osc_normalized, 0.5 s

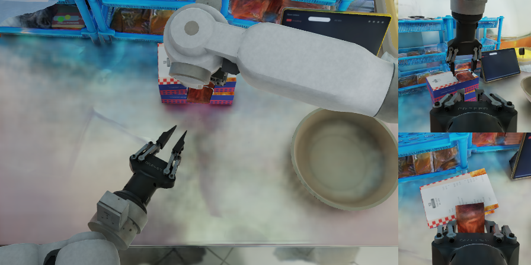R 549 -23 149, 30 -7 -95, -24 -97 -1, 57. L 416 26 177, 85 -45 -29, -47 -88 0, 22. Camera 157 -1 872, 35 -2 -94, -1 -100 2

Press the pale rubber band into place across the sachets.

[0.285, 0.067, -0.014, -0.024, -0.123, 0.264, 0.13, -0.061, 0.343, 0.005, -0.046, -0.084, -0.172, -0.47]
